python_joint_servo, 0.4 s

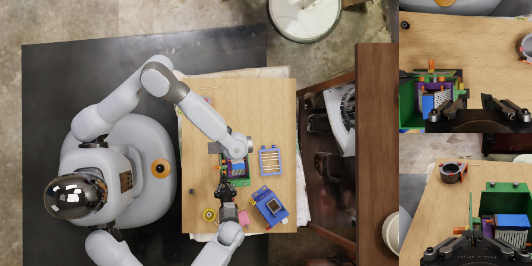R joints 43 42 -98 98 68 -8 -40, 465 -42 167, 2 71 -70, 100 -3 0, 3. L joints -60 -66 95 -87 -20 -40 70, 492 83 242, 0 1 -100, 2 100 1, 23. Camera 343 132 1992, 2 1 -100, 99 -12 2
right.servo_j([0.748, 0.730, -1.718, 1.707, 1.193, -0.131, -0.693])
right.gripper.move(0.003)
left.servo_j([-1.039, -1.159, 1.656, -1.517, -0.357, -0.702, 1.229])
left.gripper.move(0.023)

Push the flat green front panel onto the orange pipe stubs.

right.servo_j([0.735, 0.758, -1.711, 1.653, 1.200, -0.120, -0.715])
right.gripper.move(0.000)
